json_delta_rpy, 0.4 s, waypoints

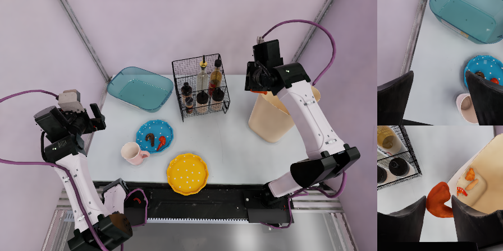R 381 -232 315, 74 -12 -66, -11 -99 6, 41. L 255 408 274, 89 14 -43, 16 -99 0, 85. Camera -124 8 849, 51 3 -86, 1 -100 -3

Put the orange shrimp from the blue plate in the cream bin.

{"right": {"position": {"x": -1.6, "y": -63.7, "z": 30.8}, "rotation": {"roll": 0.8, "pitch": -5.0, "yaw": -4.3}, "grip": 0.00}}
